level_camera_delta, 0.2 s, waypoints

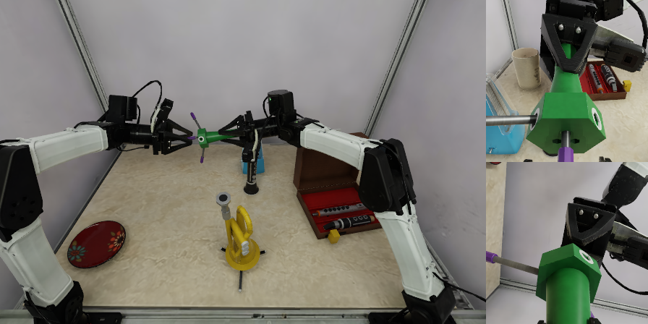R -56 379 580, -99 12 -13, -9 -98 -20, 26. L -161 382 567, 98 17 12, 12 -1 -99, 35. Camera 659, 0 64 77, 100 0 0

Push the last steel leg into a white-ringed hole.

R500503500499500499490 L503500500500501500501
